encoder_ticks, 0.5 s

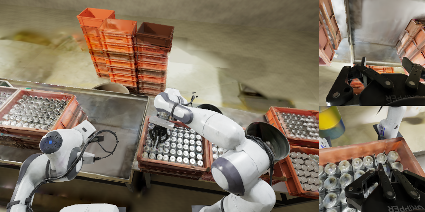R joints 10 10 16 -109 30 86 41, 348 22 263, -67 26 -70, 36 93 0, 14. L joints 1 -64 8 -161 6 127 3, 348 359 362, 49 0 -87, 1 100 1, 88. Camera -42 33 1126, 62 -3 -78, -2 -100 3
2160,2158,2235,805,2389,3026,2511,14,2059,1317,2143,213,2119,3490,2086,88

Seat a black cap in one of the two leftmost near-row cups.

2166,2120,2258,747,2411,3053,2516,0,2059,1317,2143,213,2119,3490,2086,88
